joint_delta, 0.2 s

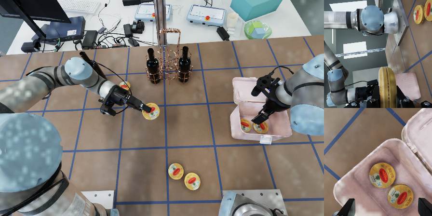R joints 66 -98 124 -117 -90 -68, 415 -407 165, -1 0 -100, 69 -72 0, 88. L joints -84 -119 -95 -136 35 -93, 433 67 219, -46 -88 -9, 15 2 -99, 22. Camera 183 -16 789, 41 4 -91, -2 -100 -5

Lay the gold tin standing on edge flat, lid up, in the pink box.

R500500500500500500499 L447478530404441503478
